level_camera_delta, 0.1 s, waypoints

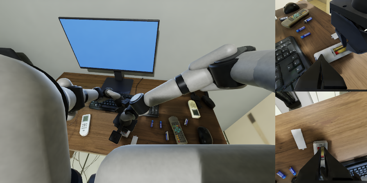R -74 565 263, -15 99 -5, -91 -12 41, 9. L -42 565 340, 56 61 -56, -73 4 -69, 0. Base. Camera 597, 0 72 70, 100 1 0

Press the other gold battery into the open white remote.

R500500504502502499493 L496506494498500503500 B500500500
